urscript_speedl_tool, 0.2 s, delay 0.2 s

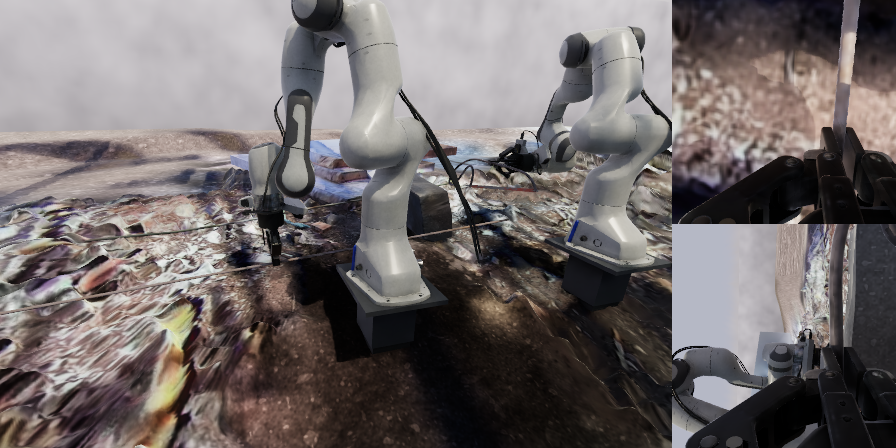R 635 256 1436, -99 -2 -12, -2 100 5, 10. L -180 469 961, 5 100 -2, 32 -3 -95, 9. Camera 533, 0 34 94, 100 0 0

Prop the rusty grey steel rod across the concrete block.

speedl(in_tool([-0.002, 0.001, -0.001, -0.05, 0.09, -0.01]), a=5) # right
rq_move(255) # right
speedl(in_tool([-0.002, -0.058, -0.113, -0.01, 0.11, -0.08]), a=5) # left
rq_move(255) # left
